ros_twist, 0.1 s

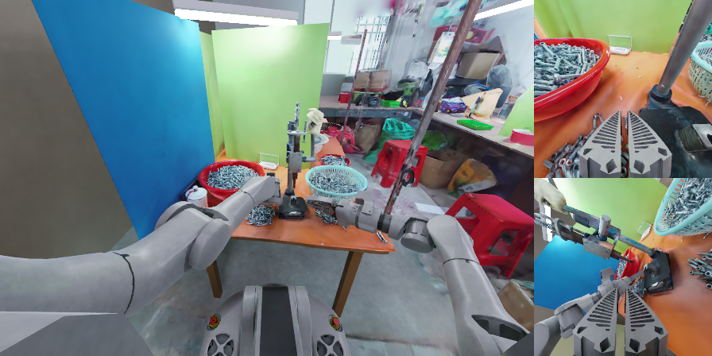R 362 -132 145, 62 78 -14, 21 -33 -92, 16. L 542 13 17, 74 -2 -67, -3 -100 0, 14. Base. Camera -241 23 594, 87 1 -50, 1 -100 0

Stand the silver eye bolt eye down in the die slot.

right_twist: {linear: {x: 0.000, y: 0.000, z: 0.000}, angular: {x: 0.00, y: 0.00, z: 0.00}}
right_gripper: {position: 0.017}
left_twist: {linear: {x: 0.011, y: -0.025, z: 0.058}, angular: {x: -0.07, y: -0.28, z: -0.13}}
left_gripper: {position: 0.015}
cmd_vel: {linear: {x: 0.000, y: 0.000}, angular: {z: 0.00}}
